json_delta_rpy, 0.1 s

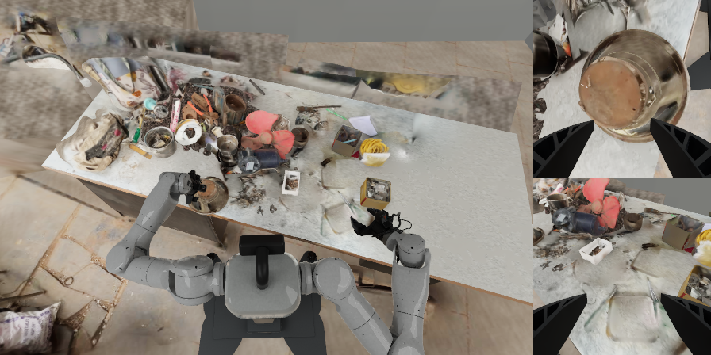R 261 -403 237, 75 35 -57, 41 -91 -2, 80. L 450 298 123, 34 -12 -93, -93 12 -35, 69. Camera -159 -2 1319, 49 -2 -87, -2 -100 1

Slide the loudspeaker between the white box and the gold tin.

{"left": {"position": {"x": 10.2, "y": 9.0, "z": -2.3}, "rotation": {"roll": -0.7, "pitch": 4.8, "yaw": -2.2}, "grip": 0.85}}
